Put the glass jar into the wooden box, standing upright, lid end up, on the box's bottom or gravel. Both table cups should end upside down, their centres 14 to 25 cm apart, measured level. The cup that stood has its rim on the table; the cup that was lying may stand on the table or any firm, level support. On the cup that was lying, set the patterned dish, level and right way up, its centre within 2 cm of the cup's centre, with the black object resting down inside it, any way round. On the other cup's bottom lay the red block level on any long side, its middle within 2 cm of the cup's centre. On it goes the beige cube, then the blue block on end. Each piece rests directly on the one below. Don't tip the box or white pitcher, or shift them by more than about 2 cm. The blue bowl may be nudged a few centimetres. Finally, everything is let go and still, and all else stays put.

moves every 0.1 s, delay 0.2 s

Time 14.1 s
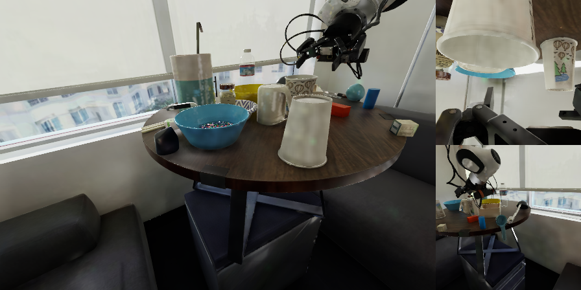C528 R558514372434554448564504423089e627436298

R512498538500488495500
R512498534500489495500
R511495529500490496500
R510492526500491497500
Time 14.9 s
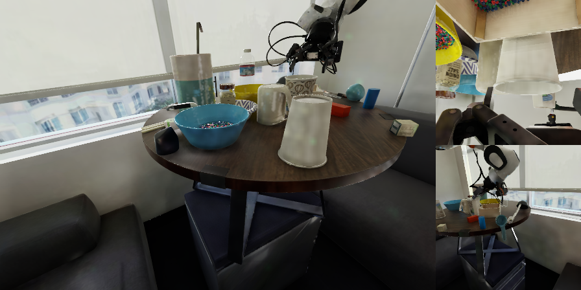C528 R563519391451561438580502439089e602450321

R504490508
R504490508498498499500
R505491507499498499500
R505491507499498500500
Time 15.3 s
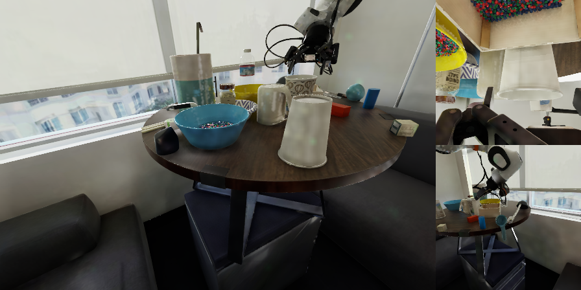C528 R564521394455562436582501442089e600454325

R504488505
R504486503
R504484501
R504483500
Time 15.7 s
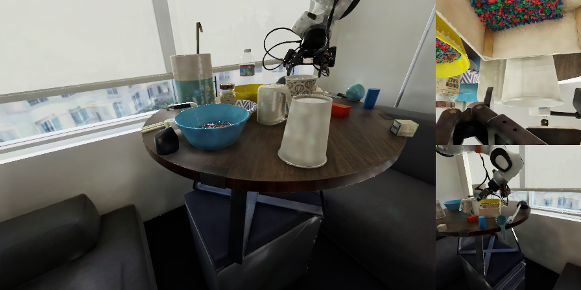C528 R564523396456563436583500444089e599456327

R503482499
R503484500
R502488499
R500493499
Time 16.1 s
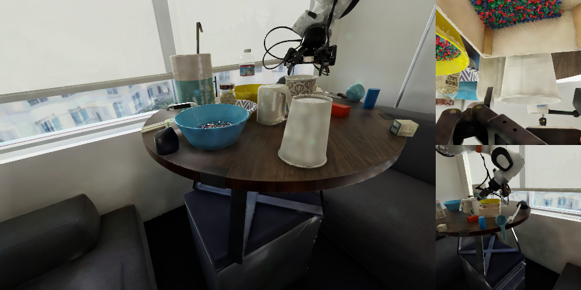C528 R565521396457562435584501445089e600457328

R498496498
R498497497
R498498497
R500499498
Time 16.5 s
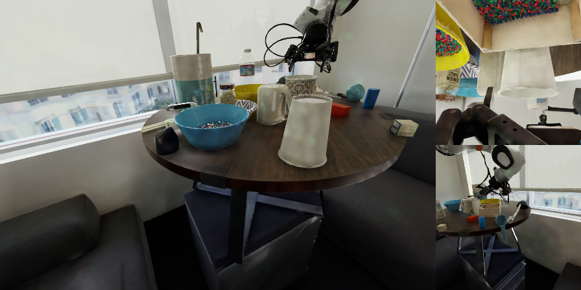C528 R565519397456562435583500444089e601457329

hold
hold
R501502499
R501502499
